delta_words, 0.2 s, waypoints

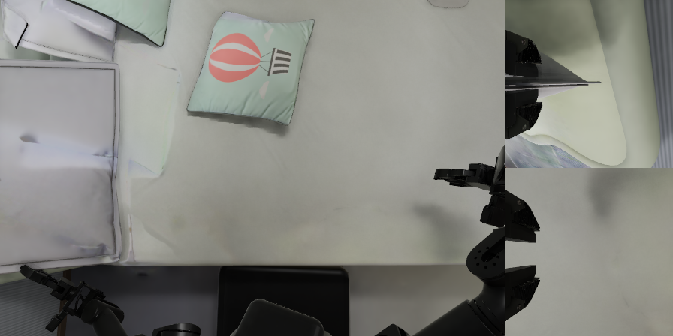R 485 1111 138, -35 93 10, -90 -36 24, 28. L -857 1163 -144, -74 -40 53, 47 -88 -1, 15. Camera 1337, -8 98 16, 100 8 0

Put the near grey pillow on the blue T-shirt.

R right 0 tipaway 0 open 1 L left 2 near 4 tipaway 0 close 14
